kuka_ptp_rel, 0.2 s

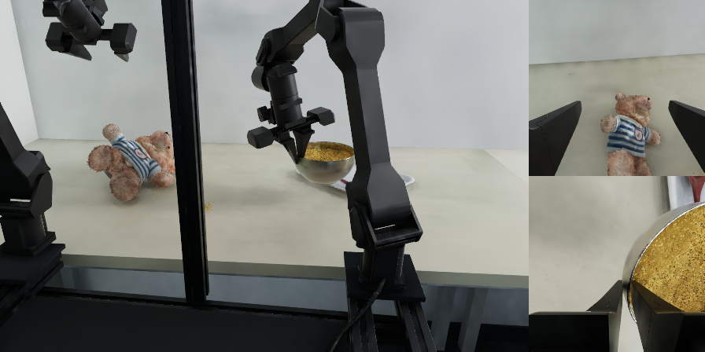R joints 32 113 89 -69 12 1, 322 -137 109, 8 -20 -98, 52 -83 21, 6. L joints 2 71 75 -44 1 1, 358 305 314, 77 2 -64, 1 -100 -1, 86. Camera -567 -215 418, 92 16 -37, 17 -99 0

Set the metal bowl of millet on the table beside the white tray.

R: PTP_REL {A1 6.98, A2 -0.11, A3 -0.13, A4 -1.40, A5 -0.43, A6 7.11}
R: GRIP(0.0)
